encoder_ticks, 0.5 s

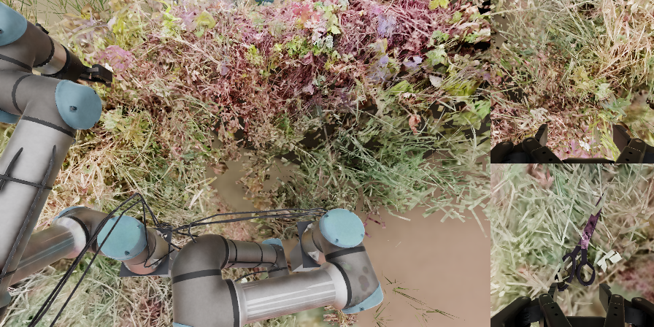R joints 188 -16 143 -217 -90 -167, -169 -57 378, 0 0 -100, 100 -8 0, 61. L joints 73 -125 111 -102 -81 -15, 378 378 1091, 47 2 -88, -2 100 2, 87. Camera -190 -21 1624, 49 -3 -87, -5 -100 1
4184,1866,3672,-418,1026,144,61,2878,623,3314,883,1127,1872,87

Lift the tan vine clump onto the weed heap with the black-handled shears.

4182,1861,3677,-418,1026,142,88,2878,623,3314,883,1127,1872,88
